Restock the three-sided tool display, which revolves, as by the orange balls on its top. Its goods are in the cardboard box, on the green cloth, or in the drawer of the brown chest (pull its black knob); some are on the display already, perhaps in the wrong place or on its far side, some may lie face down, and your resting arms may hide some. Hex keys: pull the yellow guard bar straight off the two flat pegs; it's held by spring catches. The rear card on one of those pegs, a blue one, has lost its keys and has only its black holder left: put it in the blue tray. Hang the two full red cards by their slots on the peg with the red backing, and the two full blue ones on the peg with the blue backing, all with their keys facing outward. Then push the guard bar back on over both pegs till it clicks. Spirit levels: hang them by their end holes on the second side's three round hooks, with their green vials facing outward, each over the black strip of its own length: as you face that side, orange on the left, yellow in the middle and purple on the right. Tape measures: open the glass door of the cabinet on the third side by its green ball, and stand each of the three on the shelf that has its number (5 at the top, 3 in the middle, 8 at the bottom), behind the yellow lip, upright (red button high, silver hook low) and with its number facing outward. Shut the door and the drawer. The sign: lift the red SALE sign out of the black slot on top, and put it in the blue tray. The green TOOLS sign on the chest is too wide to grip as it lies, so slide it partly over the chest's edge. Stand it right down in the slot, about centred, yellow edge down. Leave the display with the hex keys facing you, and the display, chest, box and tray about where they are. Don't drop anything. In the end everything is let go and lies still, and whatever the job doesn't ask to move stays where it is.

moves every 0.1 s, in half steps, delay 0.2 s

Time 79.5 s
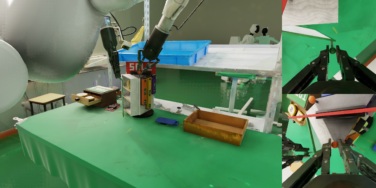C516 R501546494458586530588547492016e555447414 L473550484522592467530462412016e401449511

L458502515509534495500
L458500520510534494500
L460500523510534494500e483486494
L462500527510534494500e484480493
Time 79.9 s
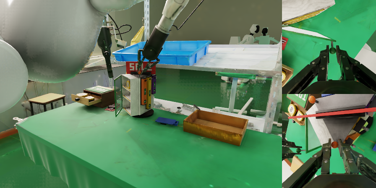C516 R501546494458586530588547492016e555447414 L464550486518593467503466406016e398450511

L466500529510532494500
L467500531512532493500
L471500533512532493500
L472500535512534493500
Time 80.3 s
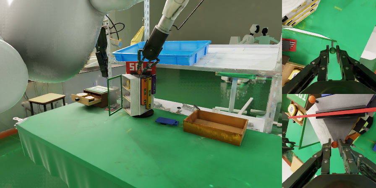C516 R501546494458586530588547492016e555447414 L456550491514594470476474407016e394448510

L477500536512532493500e486480492
L480498537512532493500e487474489
L484498537514532492500
L487498538513532490500
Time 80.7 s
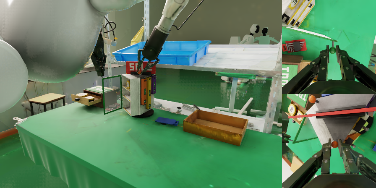C516 R500546494458585530588547492016e555447414 L450550498511596475450483415016e391447510

L488498539514532492500
L491496540514532492500e490482492
L494496541514534492500e494478490
L497496539512532493500
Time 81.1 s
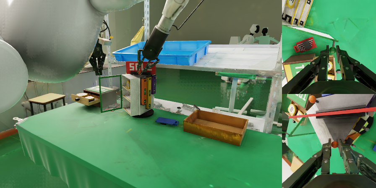C516 R500546494458585530588547492016e555447414 L446550506511598481429495430016e389445509

L501496537512528493500
L502496531510524494500
L503496526509520495500
L505496513505510497500e499480491
